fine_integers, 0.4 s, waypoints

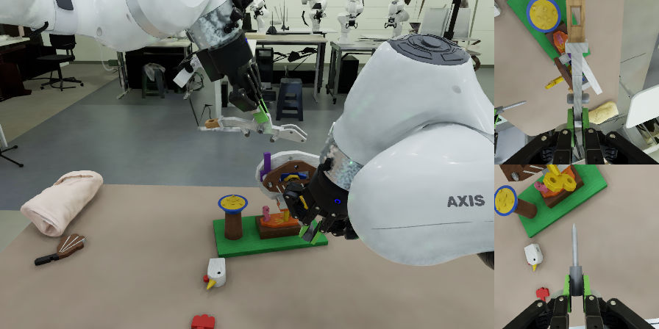R 352 -84 185, 41 17 -89, -25 -92 -29, 16. L 548 2 319, 18 -41 -89, 94 -18 28, 11. Camera -112 2 541, 89 4 -45, 4 -100 0
35182,-8440,18470,-28058,4454,-5722,1560,54811,199,31946,21200,16524,-1542,1072

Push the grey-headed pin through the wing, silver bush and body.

42223,-11051,20439,-25398,-247,-6160,3,57931,-7375,29505,17528,22202,-3323,0
